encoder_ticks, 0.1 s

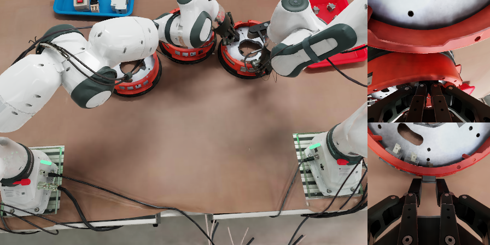R joints 41 -6 -8 -162 -4 155 22, 300 -320 64, 0 0 -100, 27 -96 0, 24. L joints -62 64 8 -62 -41 155 -107, 470 -240 50, 13 -55 -83, 96 -13 24, 0. Camera -249 8 1085, 34 -2 -94, -7 -100 0
2517,1974,1955,201,1999,3816,2295,24,1342,2772,2135,1337,1582,3817,835,0

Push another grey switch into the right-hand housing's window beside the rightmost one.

2519,1969,1957,198,2003,3816,2296,0,1343,2776,2135,1318,1585,3805,838,0
